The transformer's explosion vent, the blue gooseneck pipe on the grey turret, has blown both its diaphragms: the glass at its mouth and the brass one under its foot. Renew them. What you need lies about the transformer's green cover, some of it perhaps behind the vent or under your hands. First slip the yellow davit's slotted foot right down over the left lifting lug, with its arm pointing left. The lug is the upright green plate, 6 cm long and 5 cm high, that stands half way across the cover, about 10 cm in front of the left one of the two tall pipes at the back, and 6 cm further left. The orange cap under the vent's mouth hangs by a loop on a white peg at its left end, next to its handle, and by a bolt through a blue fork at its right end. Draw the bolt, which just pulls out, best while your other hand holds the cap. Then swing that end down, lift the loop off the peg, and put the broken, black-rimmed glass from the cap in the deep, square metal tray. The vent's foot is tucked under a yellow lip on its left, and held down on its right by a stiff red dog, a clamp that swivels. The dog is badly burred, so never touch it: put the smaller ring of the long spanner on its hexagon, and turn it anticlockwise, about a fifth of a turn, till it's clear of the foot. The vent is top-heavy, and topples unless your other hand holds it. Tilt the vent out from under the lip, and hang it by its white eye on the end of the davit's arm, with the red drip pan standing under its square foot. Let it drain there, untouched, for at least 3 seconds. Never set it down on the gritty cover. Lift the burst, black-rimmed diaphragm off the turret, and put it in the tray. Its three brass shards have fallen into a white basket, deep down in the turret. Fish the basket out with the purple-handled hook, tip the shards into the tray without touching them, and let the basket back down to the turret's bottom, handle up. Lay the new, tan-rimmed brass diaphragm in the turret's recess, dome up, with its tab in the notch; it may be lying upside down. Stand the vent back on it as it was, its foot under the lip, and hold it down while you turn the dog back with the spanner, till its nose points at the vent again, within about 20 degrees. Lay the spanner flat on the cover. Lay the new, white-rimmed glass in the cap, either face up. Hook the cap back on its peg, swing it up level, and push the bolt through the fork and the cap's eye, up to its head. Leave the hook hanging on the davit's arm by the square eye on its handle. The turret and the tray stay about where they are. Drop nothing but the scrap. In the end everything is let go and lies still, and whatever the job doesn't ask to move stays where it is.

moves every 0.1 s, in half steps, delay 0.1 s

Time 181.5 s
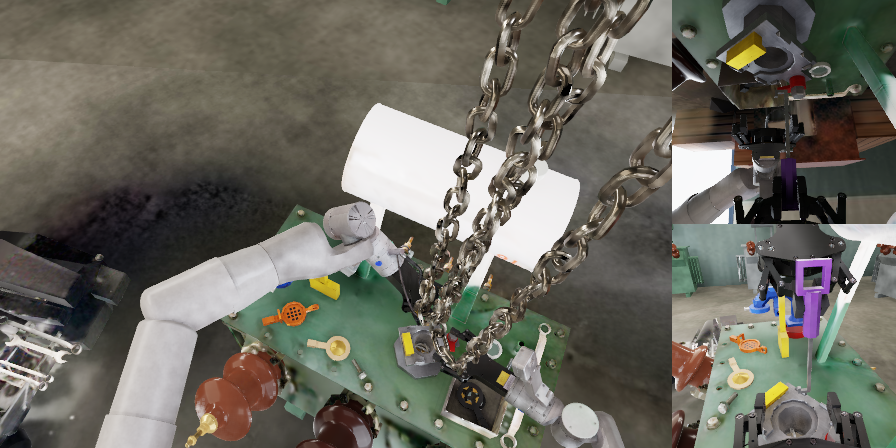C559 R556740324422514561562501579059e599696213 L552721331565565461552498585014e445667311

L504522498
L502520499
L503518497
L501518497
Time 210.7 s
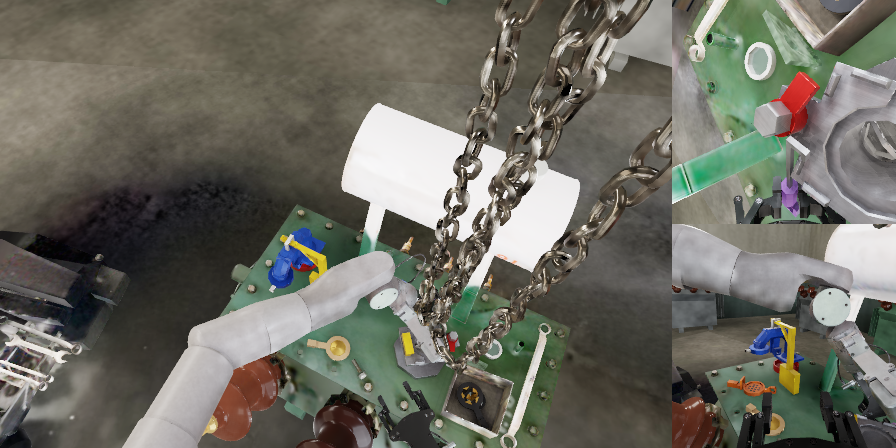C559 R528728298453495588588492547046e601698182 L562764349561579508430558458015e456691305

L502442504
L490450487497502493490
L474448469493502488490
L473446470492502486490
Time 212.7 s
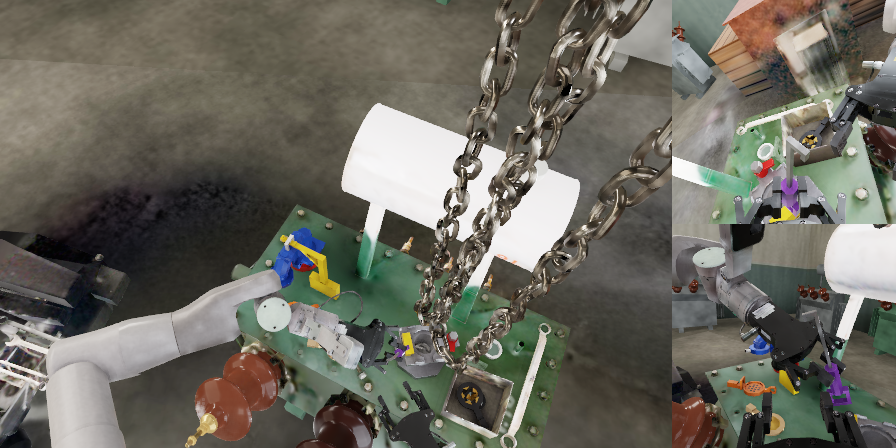C559 R528728298453495588588492547046e601698182 L534728314591537482467536413015e401693298

L499500498406462519490
L502498499406460519490e505534487
L491490493439486499490e495532483
L479480485472510475490
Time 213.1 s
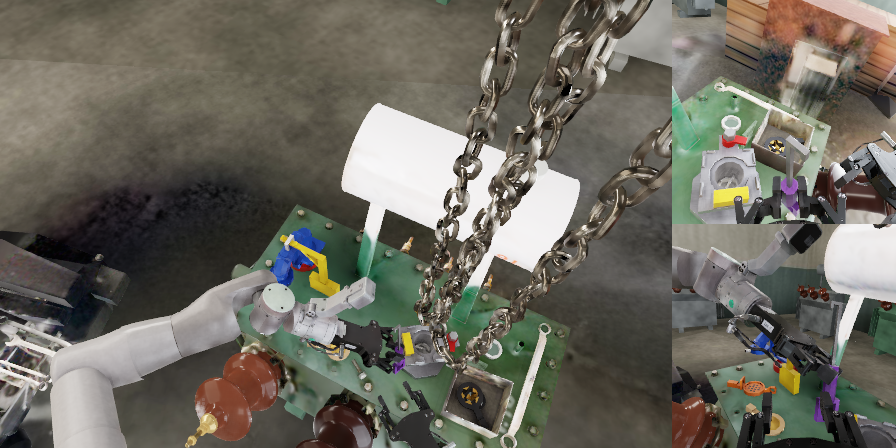C559 R528728298453495588588492547046e601698182 L534728313591536480491470405015e401697296

L471484493481512471490
L471486493481512471490
L473486492482512473490
L478490494485510478490
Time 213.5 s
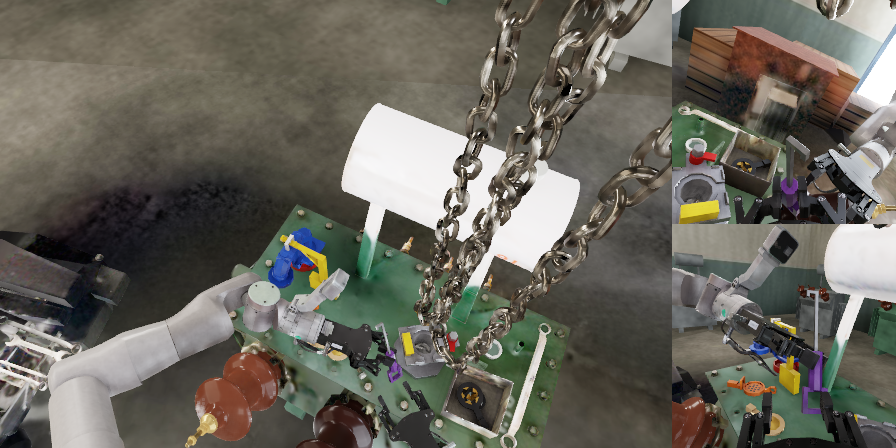C559 R528728298453495588588492547046e601698182 L529723310594512467474459412015e399701293

L485490495488508481490
L493494499494504490490
L493494499494502492490
L491488495494504490490
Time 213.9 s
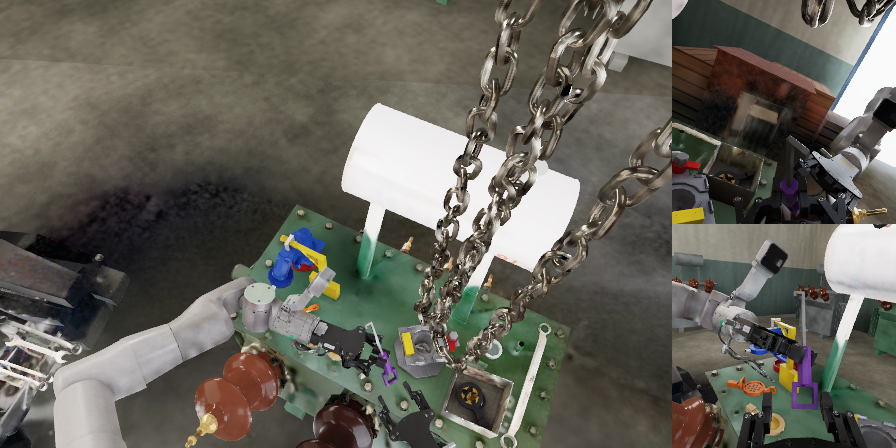C559 R528728298453495588588492547046e601698182 L526722309593499462466457417015e400703292

L490492496494504490490
L490492498493504488490
L490492498493506488490
L492494497494504492490
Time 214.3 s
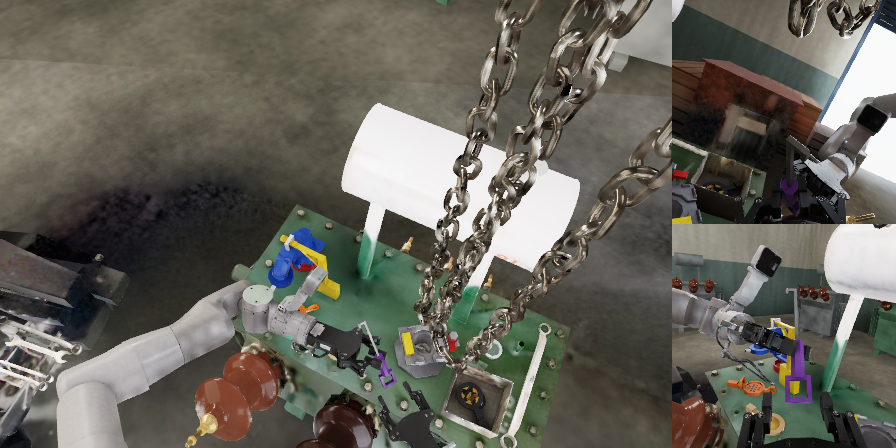C559 R528728298453495588588492547046e601698182 L524720308591490459459456420015e401705292

L498494501
L500496500
L500496500
L498496501
L498496501
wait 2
R496498510
R492496516501500502500
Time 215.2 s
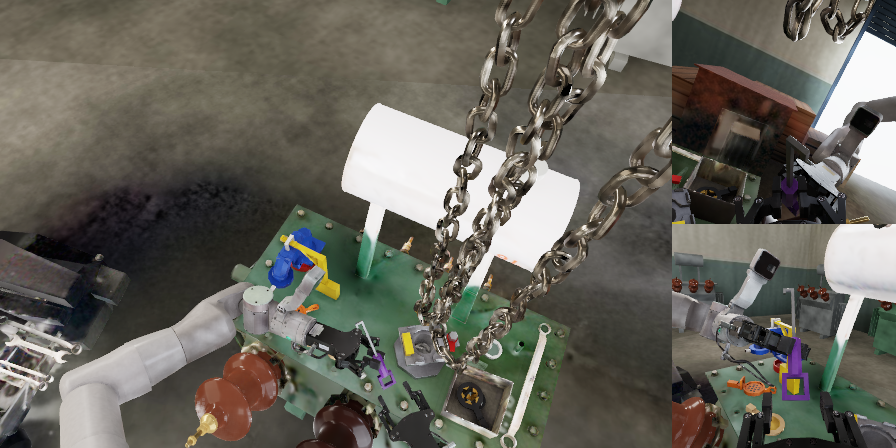C559 R527729298453495588588492547046e601698183 L523720308590487458457455421015e402706291

R491492519
R492492518
R494492518
R495492515501498502500
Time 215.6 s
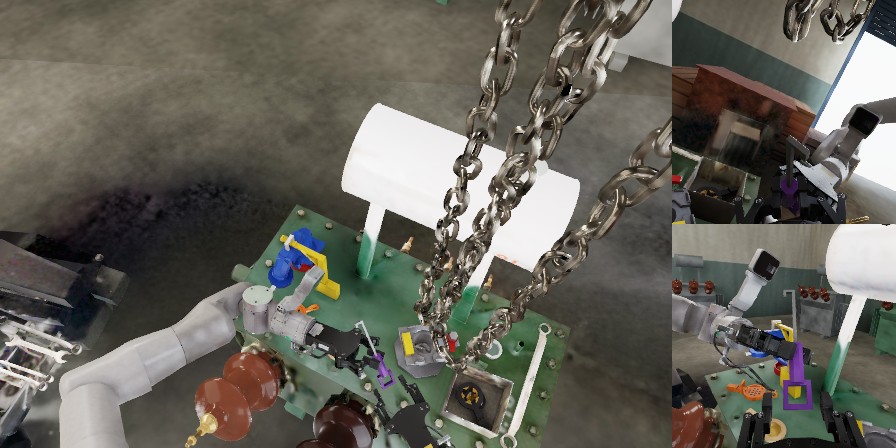C559 R526728301453494588588493547046e600700185 L523719308590487459457455421015e402706291

R495494515
R497494514
R498494510
R500496504
